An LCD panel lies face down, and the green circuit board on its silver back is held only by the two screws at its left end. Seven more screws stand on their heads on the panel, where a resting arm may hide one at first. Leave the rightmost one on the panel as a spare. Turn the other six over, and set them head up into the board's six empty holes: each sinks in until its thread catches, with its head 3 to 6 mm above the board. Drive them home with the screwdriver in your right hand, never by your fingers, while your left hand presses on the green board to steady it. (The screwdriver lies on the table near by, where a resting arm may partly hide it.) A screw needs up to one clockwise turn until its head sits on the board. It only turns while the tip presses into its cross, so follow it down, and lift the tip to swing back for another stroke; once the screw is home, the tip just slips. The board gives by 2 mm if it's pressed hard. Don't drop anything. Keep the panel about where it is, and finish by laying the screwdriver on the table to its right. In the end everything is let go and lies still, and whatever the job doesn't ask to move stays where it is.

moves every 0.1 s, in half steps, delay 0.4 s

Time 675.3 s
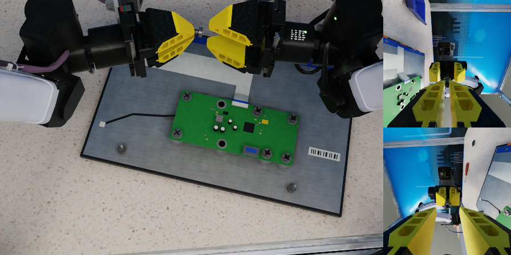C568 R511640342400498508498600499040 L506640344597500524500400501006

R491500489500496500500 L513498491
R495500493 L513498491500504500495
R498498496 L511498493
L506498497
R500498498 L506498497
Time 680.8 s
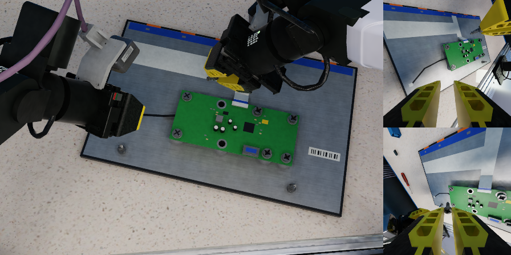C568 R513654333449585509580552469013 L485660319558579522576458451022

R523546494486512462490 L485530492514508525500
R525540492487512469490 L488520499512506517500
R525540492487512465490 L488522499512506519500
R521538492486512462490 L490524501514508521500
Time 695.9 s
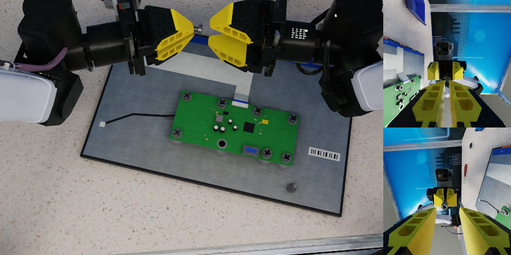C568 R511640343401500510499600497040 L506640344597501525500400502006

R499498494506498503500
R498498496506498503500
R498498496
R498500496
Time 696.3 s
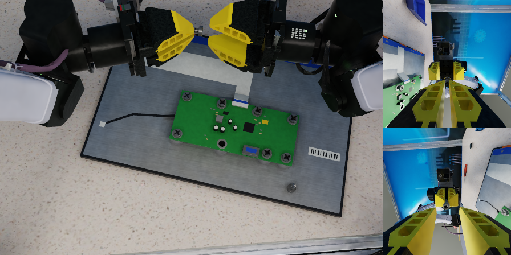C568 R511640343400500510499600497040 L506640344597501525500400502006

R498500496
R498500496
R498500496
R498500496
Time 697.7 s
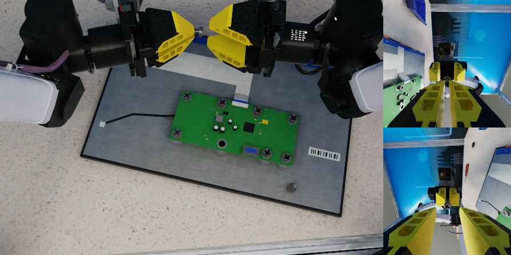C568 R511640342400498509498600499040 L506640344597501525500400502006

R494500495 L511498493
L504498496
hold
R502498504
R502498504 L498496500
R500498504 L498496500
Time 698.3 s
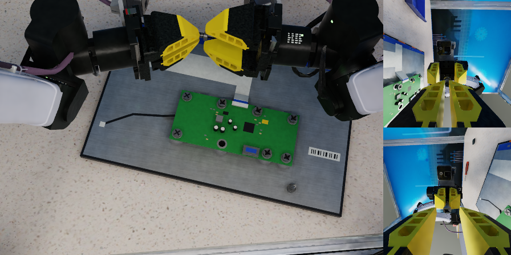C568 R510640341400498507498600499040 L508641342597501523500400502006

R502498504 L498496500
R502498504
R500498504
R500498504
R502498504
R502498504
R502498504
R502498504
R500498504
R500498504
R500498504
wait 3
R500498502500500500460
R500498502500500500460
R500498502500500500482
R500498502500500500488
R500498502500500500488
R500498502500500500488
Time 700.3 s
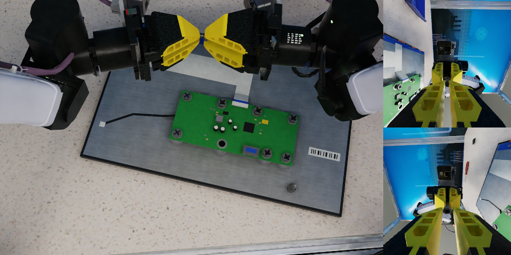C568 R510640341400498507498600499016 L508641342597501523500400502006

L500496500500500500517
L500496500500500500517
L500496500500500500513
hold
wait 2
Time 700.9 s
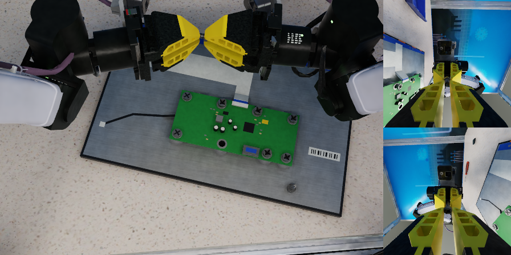C568 R510640341400498507498600499013 L508641342597501523500400502015

R510500501497500486490 L472502495503502514500
R520502498495502473490 L445506491503502528500
R529498493497502466490 L421508486507504537500
R535500487497502464490 L407512487508504539500
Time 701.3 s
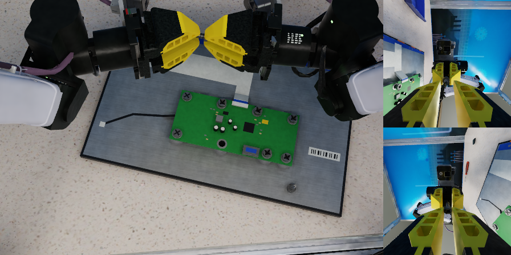C568 R510640341400498507498600499013 L508640342597501523500400502022

R533512489497504466490 L423530485503508536500
R532522483493504463490 L427542483499512536500
R528524479493504463490 L425538483498514538500
R526514480497504468490 L429526481501514532500
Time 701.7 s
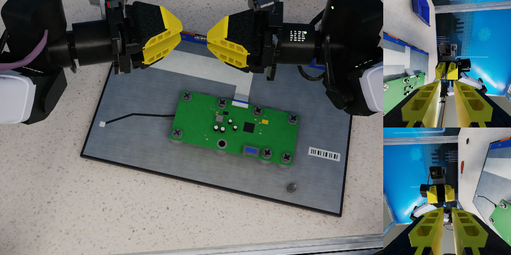C568 R511640340401509507508600497013 L500637342596511526511401499022

R522510476499504466490 L426520479503514532500
R519510472499502464490 L422522474501514532500
R517506473501502468490 L428520477501514530500
R511506469501500468490 L424522481501512532500
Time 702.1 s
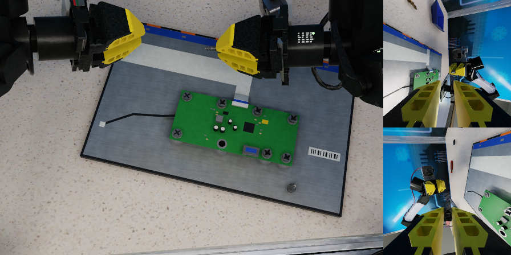C568 R514642337403525507525597493013 L487641343592528526530405499022

R509510465499500466490 L422530480499512534500
R507506469501500468490 L427536483495510532500
R507504469501500468490 L423542487495510532500
R509504469501502466490 L419546488493510533500
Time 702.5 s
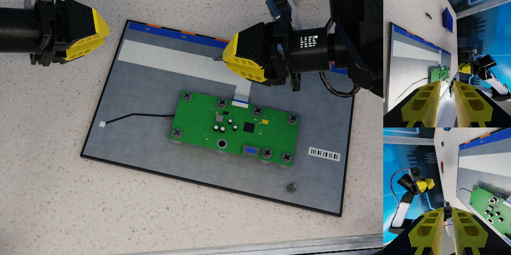C568 R517645334409540509539591490013 L474642342587542526544411494022

R509502473501502468490 L425542491493510529500
R507502473501502468490 L422540493493510531500
R509504473501502466490 L421542490493510531500
R508502475503502470490 L426538493493508529500
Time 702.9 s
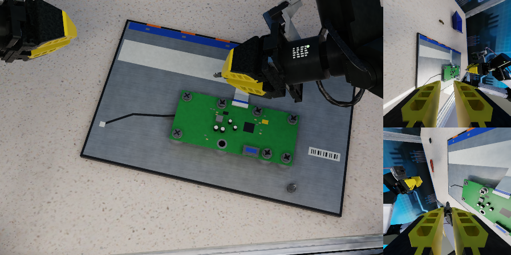C568 R517648329416554507553584488013 L462643342579555527559420490022

R508504475501502468490 L422540495493508529500
R510506475501504468490 L418542494493508531500
R508502477501504470490 L426542497493508527500
R508510477497506468490 L422544497493508529500
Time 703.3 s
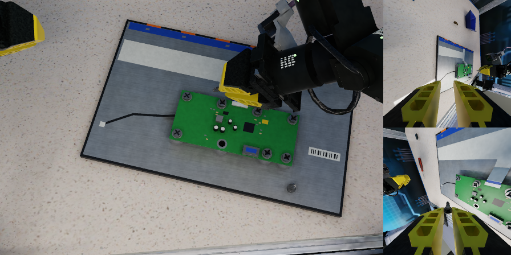C568 R516651325426567506566574486013 L449647343569567527572431488022

R510514477495506465490 L420546498493508531500
R510516481495506467490 L426544499493508527500
R512526481493508463490 L422548500493508529500
R514532479492508461490 L417552502493508529500
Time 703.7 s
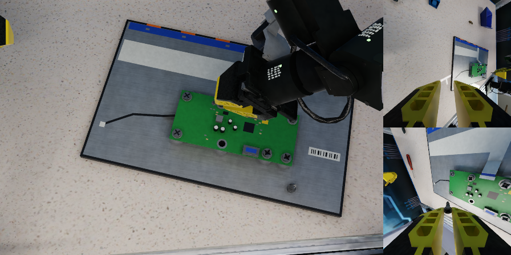C568 R515652321436577506576564487013 L437650343557577528582444487022

R512528481493508463490 L423548505495508528500
R514528481493508463490 L419554508497508530500
R516528483494508461490 L419556510499508532500
R515528485495508463490 L424556515499506530500
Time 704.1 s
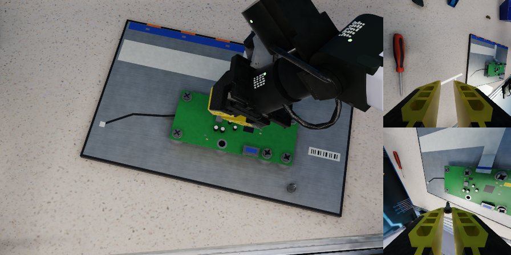C568 R514654318447585505584553486013 L425654344544585528590458485022

R519528488495508463490 L432562514499506530500
R521524490495508465490 L443564509499506528500
R521520492495508467490 L453568504498506524500
R521516492495506471490 L460564500496506520500
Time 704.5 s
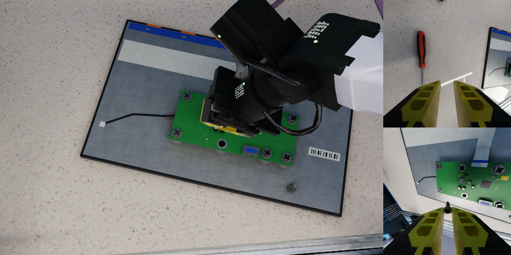C568 R513659315460592503590540485013 L414659344531591528595472484022

R523512492496506476490 L468552503495504514500
R523510492496506476490 L476552502495504514500
R523508492496504476490 L482554500495504514500
R521508492496504476490 L486556497493504513500
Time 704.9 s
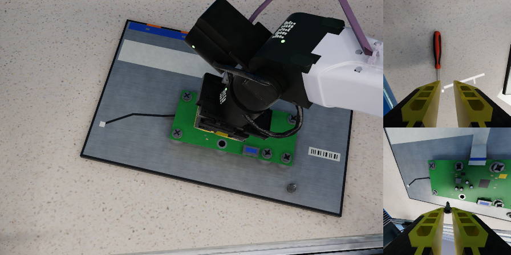C568 R512662315471596503594529483013 L406664345518594530598486482022

R521510490495504473490 L488552499495504514500
R523510490495504473490 L488548501496504516500
R523510490495504473490 L492548501496504516500
R525508490496504478490 L496538502495504512500
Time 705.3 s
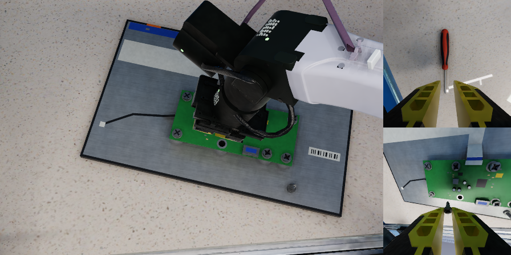C568 R513664315478598503596522481013 L403667345511594531598494482022

R525504490496504482490 L500528504497506508500
R525502490498502484490 L500522504498504504500
R523500492497502486490 L502522500496504502500
R521502492497502488490 L504522500494504499500
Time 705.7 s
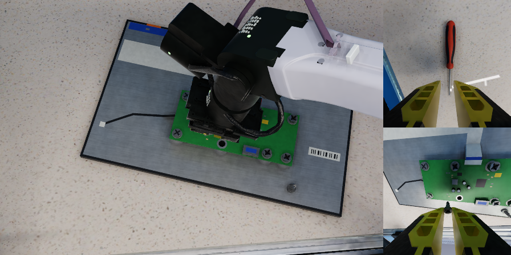C568 R512665315485599501597515480013 L401672345504595530599501483022

R519502492497502488490 L506522499494506499500
R519502492497502488490 L506522499494506499500
R521502492497502488490 L506522499494506499500
R521502492497502488490 L506522499494504499500
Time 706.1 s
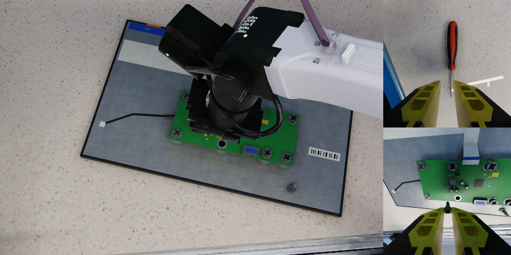C568 R513665315487599501597513480013 L400672345502595531598504483022

R519502492497502488490 L506522499494504499500
R519502492497502488490 L504522498494504499500
R519500492497502488490 L504522498494504499500
R519502492497502488490 L504522498494504499500
R519502492497502488490 L504520498494504499500
R519502492497502488490 L504522498494504499500
R521502492497502488490 L504520498
R519502492497502488490 L504518498
R517502492497502490490 L504518498
R515502493499502490490 L504518498
R515500493499502492490 L502514500
R515500493499500492490 L500508500
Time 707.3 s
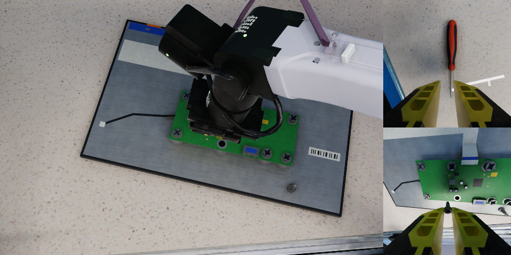C568 R513665315488599501597512480013 L400672345501595531598504482022

R515500493497500492490
R515500493497500492490
R515500493497500492490
R513500493499500492490
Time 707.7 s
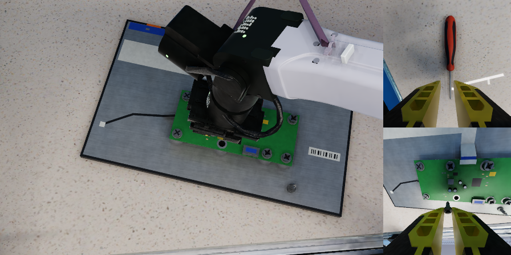C568 R514665314488599501597512479013 L401675345502596529598503481022

R513500495499500492490
R513502495499500492490
R510502497499500494490
R508502497
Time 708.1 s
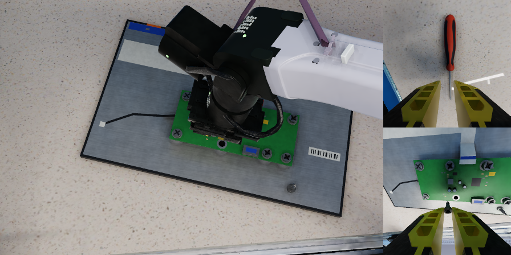C568 R514665314489599501597511479013 L401675345502596529598503481022

R508502497
R515506495497500490490 L502516496496500498500
R521512494497502486490 L503534492492500495500
R521512494497500486490 L503534492492500495500
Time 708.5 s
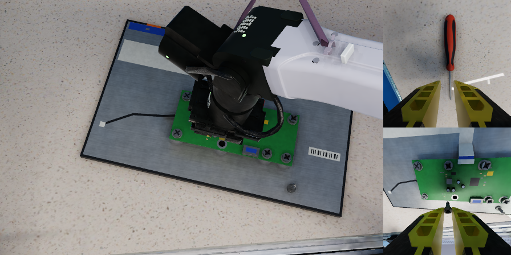C568 R514665314490599501597510479013 L401675345502596528598503481022

R523514492497500486490 L505532490490500495500
R521514492495500485490 L505528490492500495500
R519512492497500488490 L503520492494498495500
R517512492495500489490 L505520490494500495500
R515510493497500490490 L505518492494500495500
R515512493497500490490 L505520490494500495500
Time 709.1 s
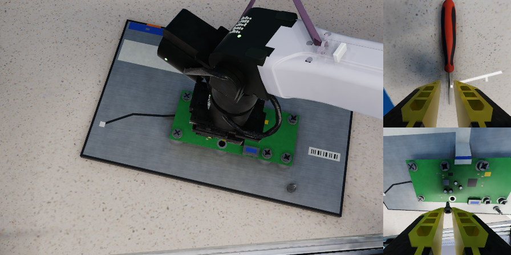C568 R516667314493600500598506479013 L401680344504597524598501480022

R515512493497500490490 L505518490494500495500
R515506493497500492490 L503510492
R513504493497500494490 L503510492
R511502495 L503504494498498498500
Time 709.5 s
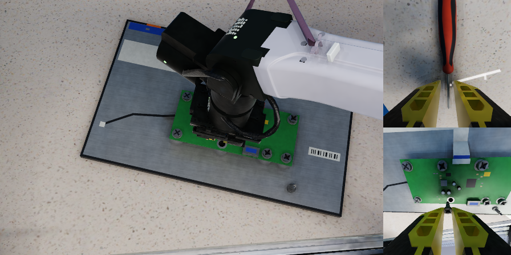C568 R516668314496600499598504479013 L402683343505598521598499480022

R507504495498500496490 L503498494
R504504496498500498490 L502494496500498498500
R504502496 L502492496
R504502496 L502494496
R504502496 L502492496
R504502496 L502494496
R504502496 L502494496
R504502496 L502494496
R504502496 L502492496
R504502496 L502494496
R502502496 L502494496
R504502496 L502494496
R502502496 L502494496
R502502496 L502494496
R502502496 L502494496
R502500496 L502494496
R502500496 L502494498
R502500496 L500494498
R502500496 L502494500
R502500496 L502494500
L502494500
L502494500
L502494500
L502494500
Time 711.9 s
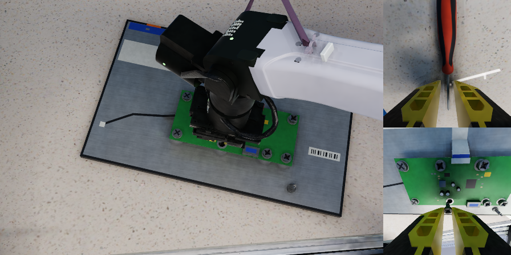C568 R517669314497600498598502479013 L402683343506598521598499480022

L502494500
L502494500
L502494500
L500496498
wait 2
L502502496
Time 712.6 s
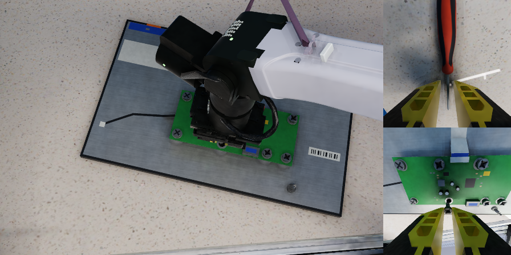C568 R517669313498600498598502479013 L402683343506598521598499480022

L502502496
R502508500 L503506492
R502514498498500498490 L503508488496500500500
R504520498496500496490 L503508490
R504526498495500493490 L503506494
R502524498497500494490 L501504494
R500522500496500496490 L499504492
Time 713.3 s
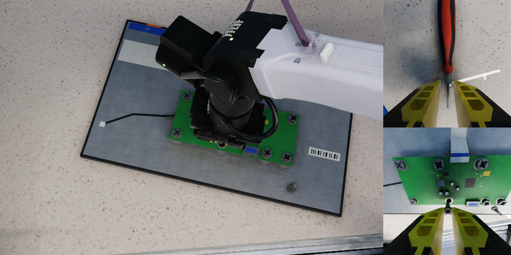C568 R517670313498600498598502479013 L402682343506597522598499480022

R500518498 L499502492
R500518498496500496490 L501502492
R500520498494500495490 L501502492
R500522498494500495490 L501504492
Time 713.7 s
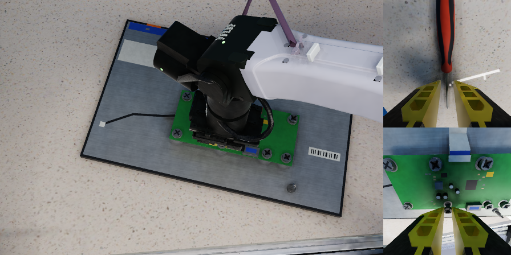C568 R517673313501600496598498479013 L402682343506597522598498480022

R502520498 L501504492
R502520498 L503504492
R502522498 L503504492
R502522498 L503504492
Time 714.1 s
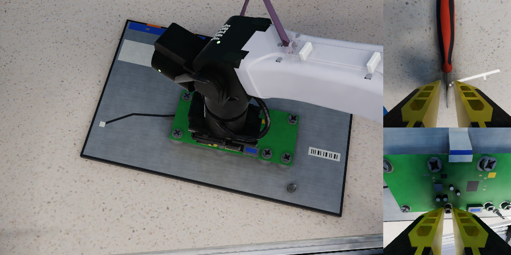C568 R517674313503600495598496479013 L402682343506597522598499480022

R502522498 L501504492
R502522496 L501504492
R502520498 L501504494
R502522498 L501504494
R502520498 L501504494
R502522496 L501504494
R502522498 L501504494
R502522498 L501504494
R502522498 L501504494
R502522496 L500504496
R502520496
R502522498
R502522496
R502520498 L500502498500500502478
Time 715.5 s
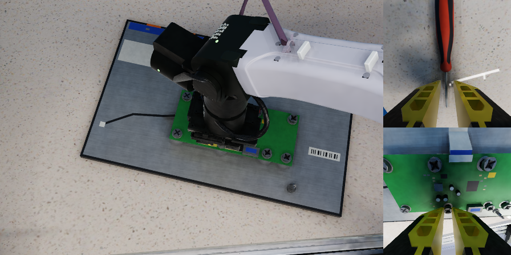C568 R517674313503600494598496479013 L402682342506598521598498480022

R502522498 L498502498500500502478
R502522496 L498502498500500502493
R502520496
R502520498
R502522498
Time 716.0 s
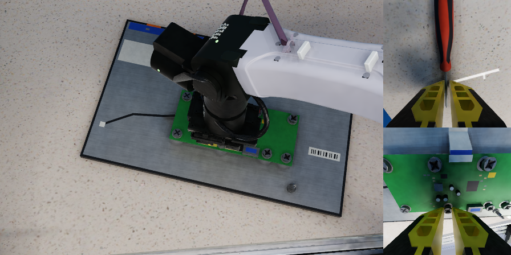C568 R517674313503600494598496479013 L402683342506598521598498481005

R502514498496500498514
R502508496496500498507
R502494498498500500505 L498494500
R500474498 L498486502
R500454498 L498470502
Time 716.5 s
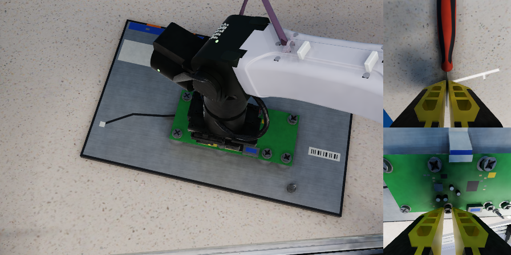C568 R517674313503600494598496479014 L402683342506598521598498481003

R498436500 L498454502
R500420498 L495430506
R504408496 L493408513
R509426493 L492424517506500503498
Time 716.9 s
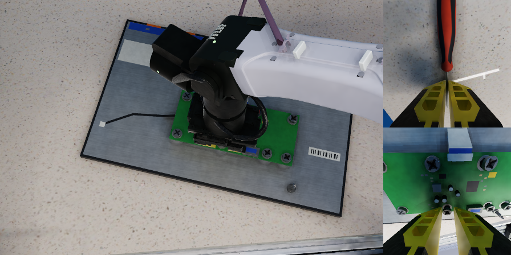C568 R518674313505600493598494479020 L402683341506598520598498481003

R509446491 L495448514
R511466491 L497476506
R509474493 L497488506
R504476496 L495486512
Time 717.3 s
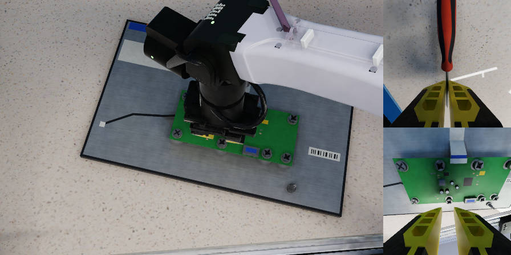C568 R516666314505600493598494479020 L403675341506598520598498481003

R502476498 L493486513
R500476498 L492486515
R500476498 L492486515
R500476498 L494486516
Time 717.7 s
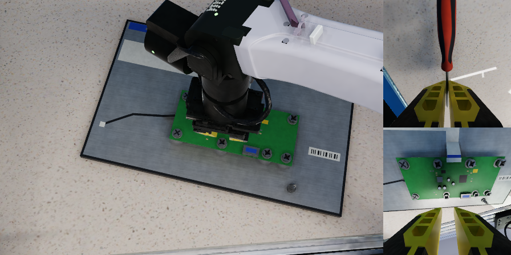C568 R517664313506600492598492479020 L403672340506598519598497481003

R500476498 L492486515
R500476498 L492486515
R500478498 L492486515
R500482498 L494486518
R500492498 L494486518
L494486516
L495490514
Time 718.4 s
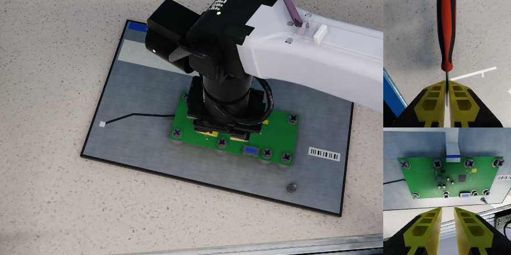C568 R517662313505600493598494479020 L403672340506598519598497481003

L495490512
L493490511
L493490513
L495490512
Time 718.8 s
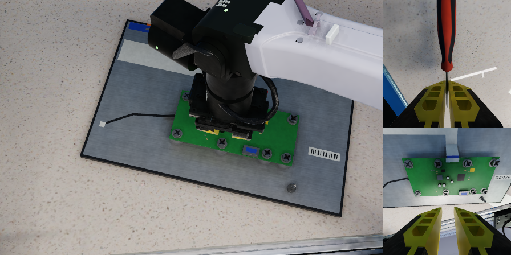C568 R518660313504600494598495479020 L403672340506598519598497481003

L495490514
L495490514
L495490514
L495490514
L495490514
L495492510
L497498506
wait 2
R500490502504494502540 L520480502511510495498
R502478504510490505540 L540460502523522492498
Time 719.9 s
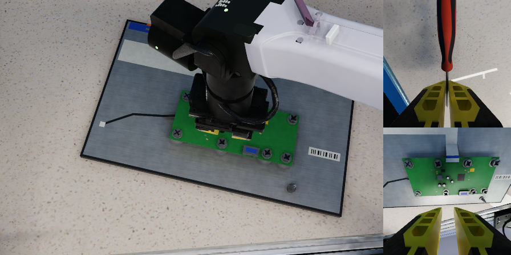C568 R518660313504600494598495479020 L402670342506598521598499481003

R504466504513486509522 L564446500531530489498
R506458505515482509500 L585442498536534485498
R510466505515484508500 L584454504534532485498
R513476507514484503500 L592468509534534485498
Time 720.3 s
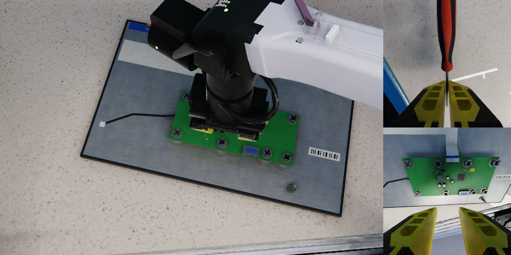C568 R518660313504600494598495479048 L402669342506597522598498480003

R517480510516482502500 L594474509534534485498
R519482510516484502500 L588476508532530485498
R521480512516484502500 L591470511536530485498
R519476516518484504500 L593470513538532486498
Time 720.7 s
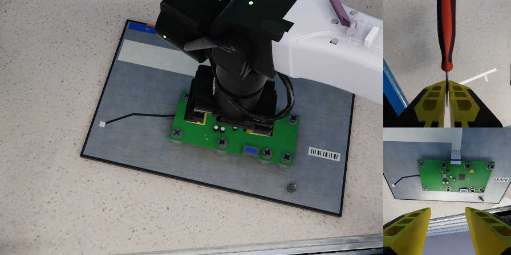C568 R517653313496600499599504484060 L412660340514593533595498468003

R518480518518484502500 L587474510536530485498
R520480520518484502500 L591474511538532486498
R520480520518484504500 L593474511540532484498
R520482522518486504500 L589476511538530486498
